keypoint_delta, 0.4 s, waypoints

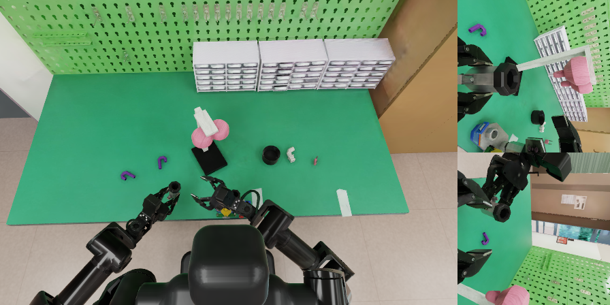R -114 972 346, -85 21 49, 46 -16 87, 64. L -221 1044 347, 46 42 78, 82 14 -55, 37. Camera 1248, 0 89 45, 100 0 0

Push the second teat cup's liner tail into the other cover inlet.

R483490501498499500510516506 L521498510489477520510474504
